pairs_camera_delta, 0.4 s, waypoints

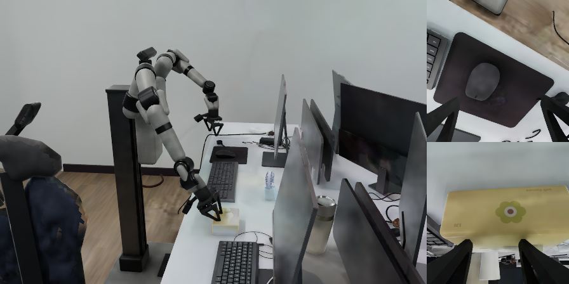R 21 284 1457, 56 80 21, 16 -35 92, 50. L -1 -58 2127, 0 94 35, -40 -32 86, 89. Camera 822, 0 -94 -34

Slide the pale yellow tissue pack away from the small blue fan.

R: position x=-10 y=-1 z=-1 rotation rx=-0.1 ry=-0.7 rz=+1.3 grip=+1 | L: position x=+0 y=+0 z=+0 rotation rx=+0.0 ry=-0.2 rz=-0.1 grip=+1
